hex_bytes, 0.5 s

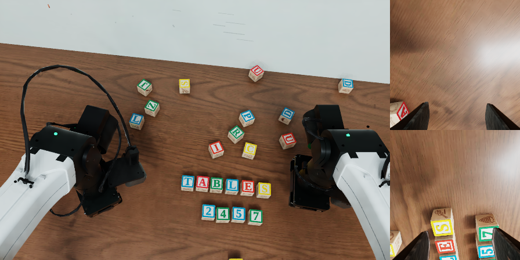R 238 667 196, -1 100 2, -17 2 -99, 50. L -173 669 186, 1 100 0, 48 -1 -88, 49. Camera 777, 2 89 46, 100 -3 0

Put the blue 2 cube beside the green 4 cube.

80080080080080080075C80080B806800800800759
